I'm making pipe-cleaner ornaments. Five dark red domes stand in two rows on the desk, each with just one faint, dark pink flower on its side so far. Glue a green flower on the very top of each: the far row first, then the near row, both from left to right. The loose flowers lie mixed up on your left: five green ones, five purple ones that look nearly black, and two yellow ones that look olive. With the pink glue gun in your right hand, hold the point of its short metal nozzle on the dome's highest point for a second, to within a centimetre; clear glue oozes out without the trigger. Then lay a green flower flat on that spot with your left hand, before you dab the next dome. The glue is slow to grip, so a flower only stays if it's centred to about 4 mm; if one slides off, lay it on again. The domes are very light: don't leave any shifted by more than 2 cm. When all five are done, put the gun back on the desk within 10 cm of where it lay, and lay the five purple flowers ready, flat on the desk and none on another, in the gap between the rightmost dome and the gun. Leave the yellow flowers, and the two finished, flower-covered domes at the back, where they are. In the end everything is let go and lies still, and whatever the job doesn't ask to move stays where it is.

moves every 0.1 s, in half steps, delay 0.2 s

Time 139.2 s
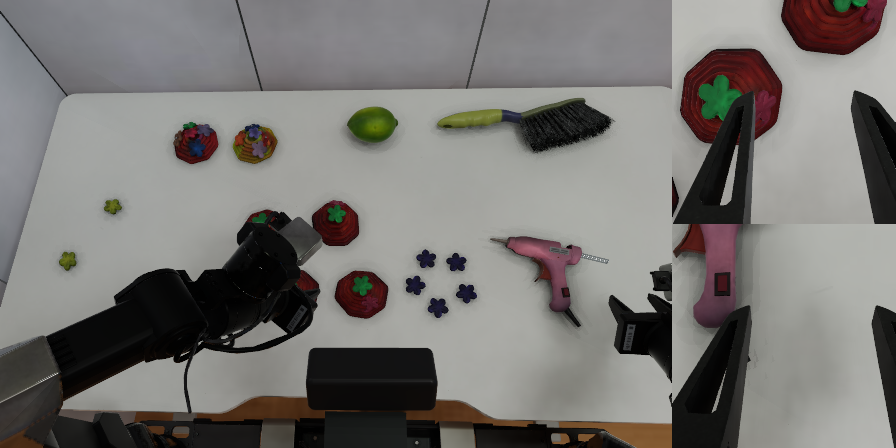C565 R588681308499567574600500501049 L478672313540581542573500432040

done
